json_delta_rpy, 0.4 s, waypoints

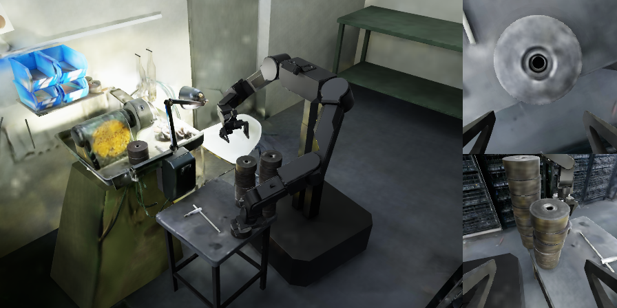R 286 -129 269, 20 92 -33, 98 -22 -1, 100. L 486 239 60, -5 -24 -97, -98 21 0, 99. Camera 1242 1261 1332, -45 -69 -56, -83 55 0

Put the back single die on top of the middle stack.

{"right": {"position": {"x": 0.3, "y": -0.1, "z": 0.0}}, "left": {"position": {"x": -4.3, "y": -36.0, "z": -26.0}, "rotation": {"roll": -0.2, "pitch": 0.0, "yaw": -0.3}, "grip": 1.00}}
